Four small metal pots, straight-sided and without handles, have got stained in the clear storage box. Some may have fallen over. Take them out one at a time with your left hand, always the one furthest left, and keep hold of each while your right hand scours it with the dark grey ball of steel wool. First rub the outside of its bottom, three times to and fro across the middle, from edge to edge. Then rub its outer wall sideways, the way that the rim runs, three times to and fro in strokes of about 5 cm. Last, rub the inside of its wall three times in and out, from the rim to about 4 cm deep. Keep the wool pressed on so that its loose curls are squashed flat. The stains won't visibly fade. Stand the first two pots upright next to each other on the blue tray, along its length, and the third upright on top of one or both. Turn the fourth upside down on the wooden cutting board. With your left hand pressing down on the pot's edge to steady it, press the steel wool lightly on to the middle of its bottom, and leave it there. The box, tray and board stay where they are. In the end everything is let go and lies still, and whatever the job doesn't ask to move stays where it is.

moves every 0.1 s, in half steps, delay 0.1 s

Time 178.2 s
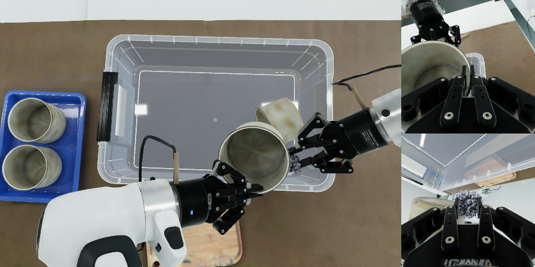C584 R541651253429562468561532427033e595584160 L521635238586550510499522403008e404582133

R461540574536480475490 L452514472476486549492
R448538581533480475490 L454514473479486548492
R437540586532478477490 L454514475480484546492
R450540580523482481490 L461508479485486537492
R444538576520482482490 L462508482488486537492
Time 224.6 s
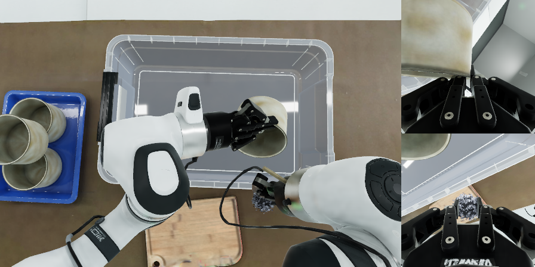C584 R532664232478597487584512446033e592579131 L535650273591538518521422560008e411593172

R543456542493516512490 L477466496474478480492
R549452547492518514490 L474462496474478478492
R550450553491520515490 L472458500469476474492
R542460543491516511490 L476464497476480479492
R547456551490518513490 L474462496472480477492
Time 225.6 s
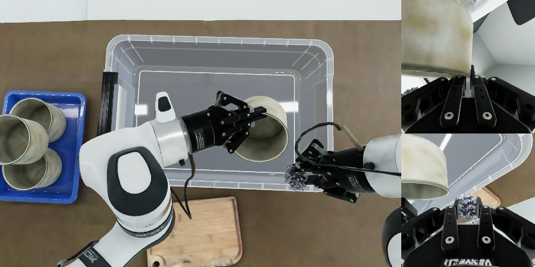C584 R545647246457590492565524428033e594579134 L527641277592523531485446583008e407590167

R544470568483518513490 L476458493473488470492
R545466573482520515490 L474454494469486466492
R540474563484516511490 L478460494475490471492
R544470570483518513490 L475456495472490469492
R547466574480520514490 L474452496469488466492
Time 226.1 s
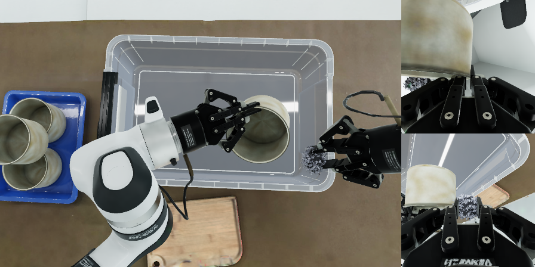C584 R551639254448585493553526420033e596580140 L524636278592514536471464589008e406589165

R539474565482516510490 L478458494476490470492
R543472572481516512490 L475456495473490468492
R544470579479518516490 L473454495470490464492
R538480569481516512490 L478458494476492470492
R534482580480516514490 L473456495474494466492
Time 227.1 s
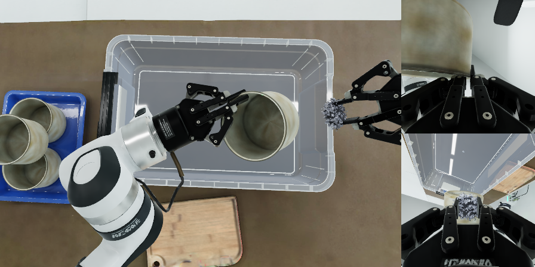C584 R554628274428570494527521406033e598583158 L516625282591495542459511590008e403587161

R452558530481516512490 L480468495487496478492
R461554519482514510490 L483472493491496483492
R471548513484512507490 L485476494494496487492
R479544511487512506490 L488478493497496489492
R484540511488510505490 L488478493499496490492
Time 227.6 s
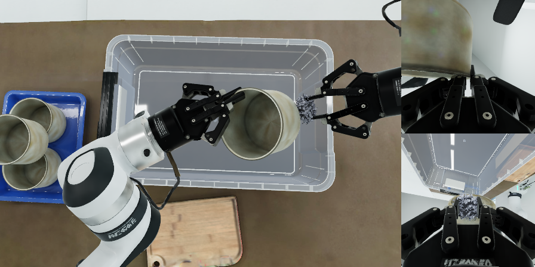C584 R544635276422562494518513403033e597584161 L515624282590491543459521589008e403586160

R489536510490508506490 L491478492499498490492
R489532510491508504490 L491478492499498490492
R491530511491508504490 L490482494500498493492
R491530511492508502490 L491488495
R492530509492506502490 L495494497
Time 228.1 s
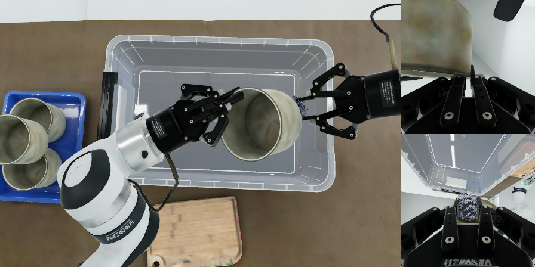C584 R541637276419559495514511402033e596584161 L513621281589488544459523588008e403586159

R495528509493506500490
R499524509493504500490
R504522509494504499490 L502502504
R506520510494504499490 L502502504
R507520511496504500490 L502502504
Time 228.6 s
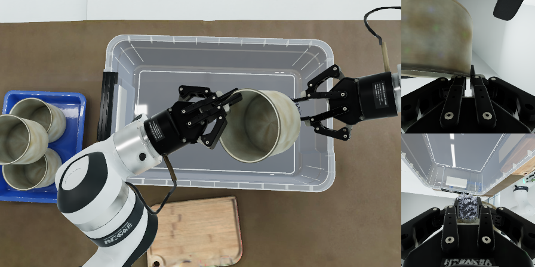C584 R539639276419558495513509401033e596584161 L513621281589487544459523588008e402585158

R507520511 L502502504
R506518510 L502502504
R506514510 L502502504
R504508509 L502502504
R505504508 L502502504
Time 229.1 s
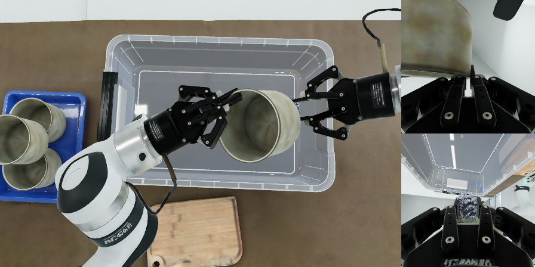C584 R540641277419558495512508401033e596585162 L513621281589487544459523588008e402585158

R503500506 L502502504
R503496506 L502502504
R502494504 L502502504
R501494503 L502502504
R499496502 L502502504
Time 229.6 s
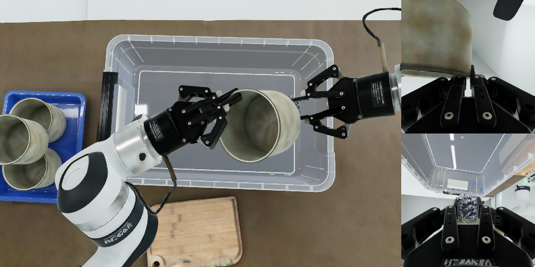C584 R540641277419558495511507401033e596585162 L513621281589487544459523588008e402585158

hold
hold
hold
L502496501
L502496501
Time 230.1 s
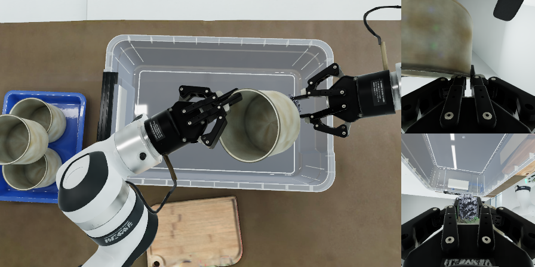C584 R540641278419558495511508401033e596585163 L513621281589487544459523588008e402586158

L502496501
hold
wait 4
R485496505
R471494510 L503502499497500501492
R461492514 L503502499
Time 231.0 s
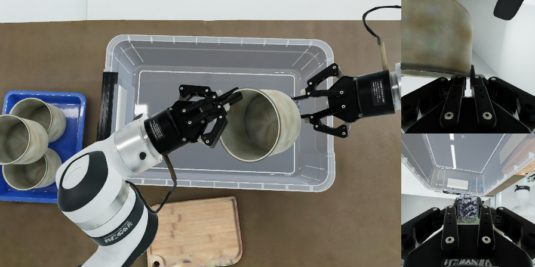C584 R539640278418558495512508401033e596585163 L513620281589487544459523588008e402586158

R458492517 L503502499496502500492
R467496517 L503502499
R475494518 L503502499
R481492517 L503504499496502500492
R481488517 L504504498
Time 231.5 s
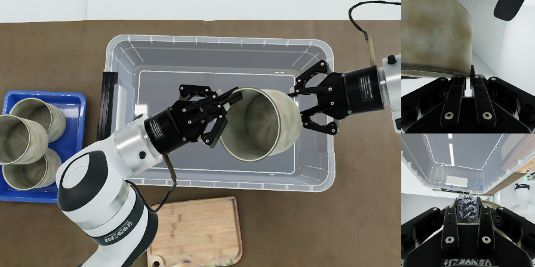C584 R534639279419558493513507401033e595586165 L513621281589487544460525588008e402586158

R482486515 L504504498497504501492
R480486514 L504504498
R483490513 L504504498
R481490512 L503508499
R482490510 L501508498
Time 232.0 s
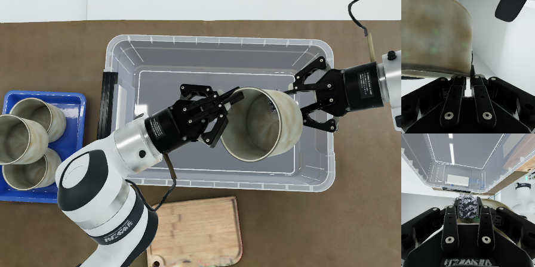C584 R533637279419558493513507401033e595586165 L514620281589487543461526588008e402586159

R482490508 L501508498
R482490508 L501508498
R482490508 L501508498
R482488508 L501506498
R482488508 L501506498
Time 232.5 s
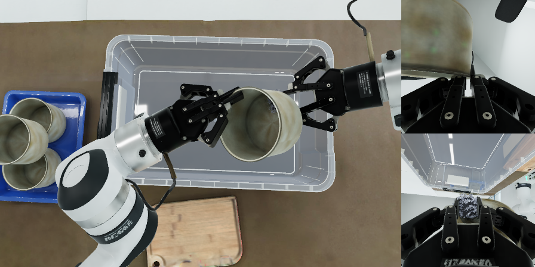C584 R533638280419558493513507401033e595586166 L513620281589488543461526588008e402586159

R483486506 L502504497
R485488503 L505506496
R488490500 L507506492
R490490497 L508508491
R490490497 L508508491
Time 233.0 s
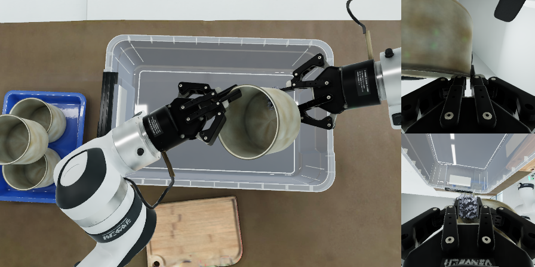C584 R532637281419558495511507401033e595586166 L513620282589487544461526588008e402586159

R491492504 L508506491
R493494512 L506506490
R493498489 L506506490
R493502465 L506506490
R493508433 L506506490
R491512404 L506506490
R494514380 L505506491
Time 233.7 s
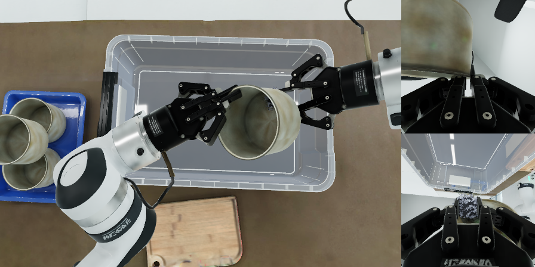C584 R531639279419558494511506401033e595585163 L513620282589488543461526588008e402586159

R498514366 L504506493
R500514358 L504506493
R501514357 L503506495
R502504418 L501506494
R503496479 L500504496
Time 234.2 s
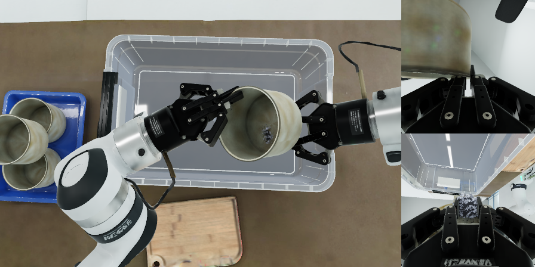C584 R531641264420559493512505401033e595582152 L513620281590488543461527588008e402586159

R502488532 L500502496
R503486567 L498502496
R503482590 L498502496
R503480604 L500502496
R501478608 L501502494
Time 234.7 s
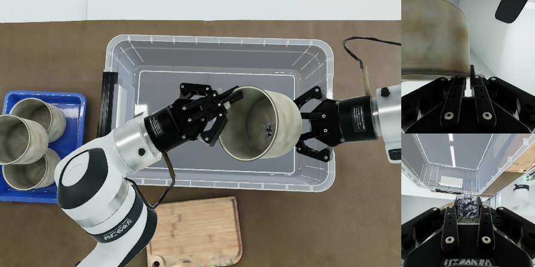C584 R531640269419559496511508401033e595582154 L513621281590488543461527588008e402586159

R501476605 L501502494
R500484544 L501502494
R499492483 L502502492
R500498430 L505502491
R502502399 L505500491
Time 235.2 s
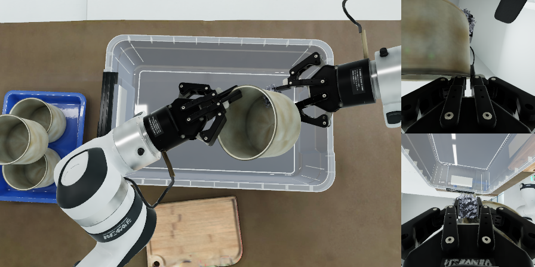C584 R531639282419558496510508401033e594586164 L513621282589488543461527588008e402586159

R501506373 L504500493
R500510358 L501500494
R499512356 L500500496
R501516357
R502506418
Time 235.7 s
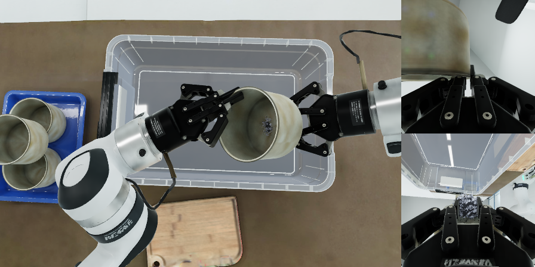C584 R531641267419559493512505401033e595582155 L514621281590488543462527588008e402586159

R503496479
R503488534 L496496500
R503486567 L496496500
R502480592 L496496500
R501478605 L498496499
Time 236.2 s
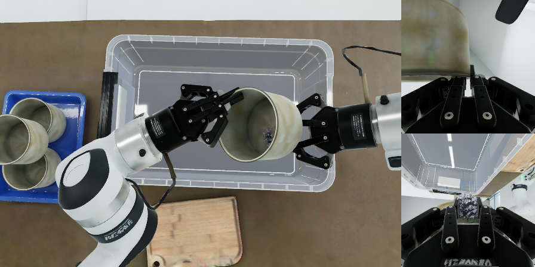C584 R532640265420559495511507401033e595582151 L514621281590488543462527588008e402586159

R500476609 L499496497
R500474607 L500496496
R500482544 L503496495
R497490482 L504498493
R497498431 L504498493
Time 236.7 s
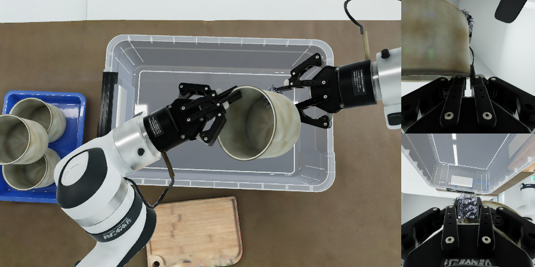C584 R531639282419558496510508401033e594586165 L513621282589488543461526588008e402586159

R500502398 L504498493
R499506372 L503498495
R499510360 L502498497
R499512356
R501516357
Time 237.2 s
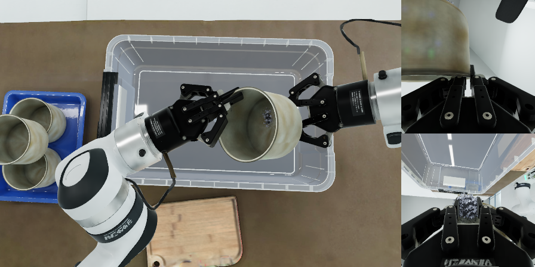C584 R531641269419558494512505401033e595583157 L514621281590488542462526589008e402586159

R502506418
R503498479
R503488534 L496498500
R503486562 L496498500
R501486561 L496498500
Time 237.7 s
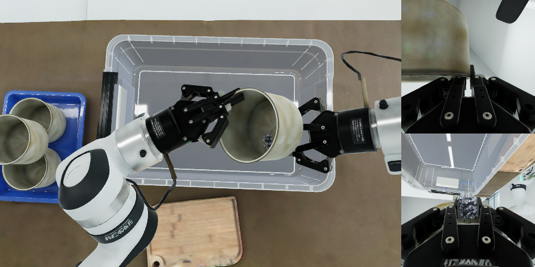C584 R531641264420559495511506401033e595581150 L514621281590488542462526589008e402586159

R501486566
R499486560
R501484554
R501482545
R503482530
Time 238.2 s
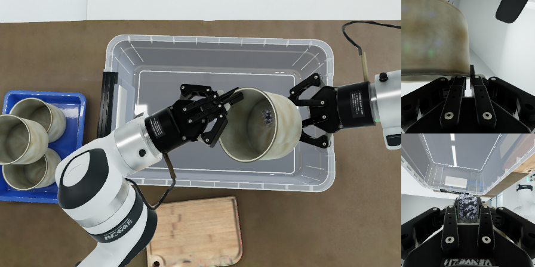C584 R531640274419559496510508401033e594583158 L513621281590488543461526589008e402586159

R503482523
R504484516 L500498496
R504484516 L502498497
R503484515 L502498497
R503484515 L502498497
